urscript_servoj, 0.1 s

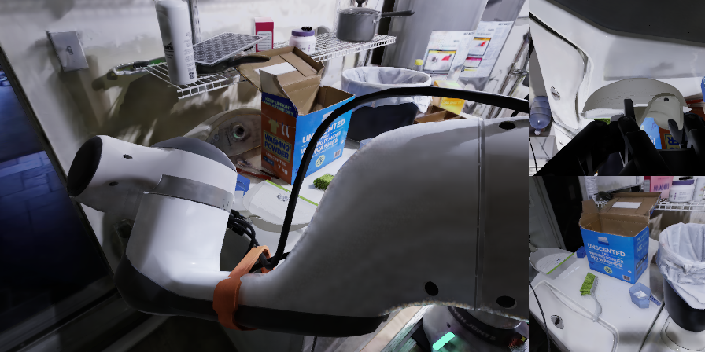R joints -57 -49 98 -111 9 100 110, 383 323 151, 18 -64 -74, 97 26 1, 34. Camera 11 535 570, 65 -48 -58, -59 -81 1
servoj([-0.9923, -0.8528, 1.7174, -1.9301, 0.1642, 1.7448, 1.9240])
rq_move(158)

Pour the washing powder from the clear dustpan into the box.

servoj([-0.8340, -0.8230, 1.5881, -2.0970, 0.1321, 1.7836, 1.8886])
rq_move(255)
